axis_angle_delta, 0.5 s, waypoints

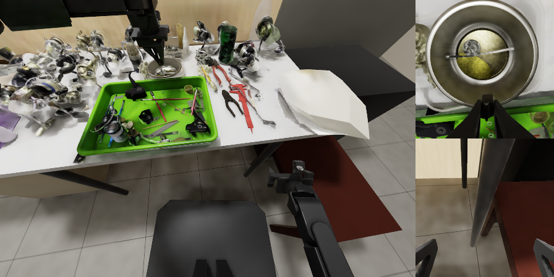R 385 -278 -161, 83 -11 -55, -3 -99 15, 99. L 704 198 91, 9 -1 -100, 1 -100 1, 14. Base. Camera 221 24 356, 51 0 -86, 1 -100 1

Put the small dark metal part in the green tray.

right rotation: -0.40 -0.10 0.91 0.1
left position: -15.1 8.7 -0.9; rotation: 0.07 0.12 -0.99 27.1; gripper: 0.8
base: 0.0 0.0 0.0
